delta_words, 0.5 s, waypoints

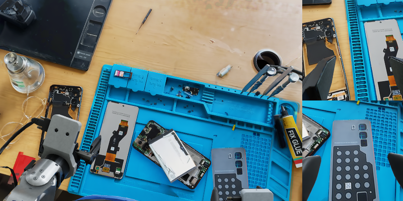R 168 672 16, -1 64 77, 100 1 0, 81. L -138 656 127, 25 69 68, 94 -1 -34, 65. Camera 721, 0 96 29, 100 0 0

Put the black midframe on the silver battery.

R open 1 L left 60 down 21 away 14 tipaway 3 ccw 15 tipleft 6 open 16
